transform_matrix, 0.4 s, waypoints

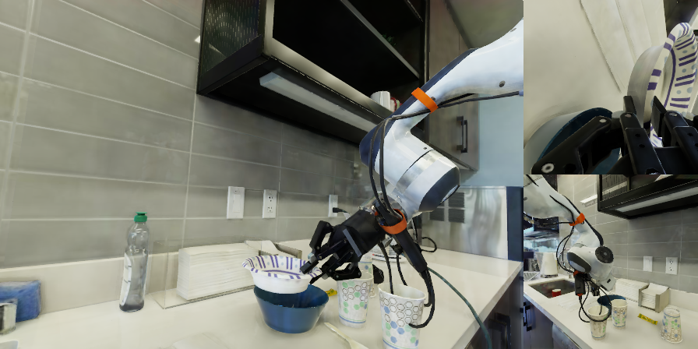R 554 117 145, 39 69 -61, 31 53 79, 15. Camera 235 532 289, 76 -65 8, -65 -75 7
matrix: -0.866 0.309 0.392 0.554 0.500 0.526 0.689 0.117 0.007 0.793 -0.610 0.145; gripper: 0.015

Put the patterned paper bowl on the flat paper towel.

matrix: -0.891 0.282 0.355 0.563 0.453 0.563 0.691 0.240 -0.005 0.777 -0.630 0.086
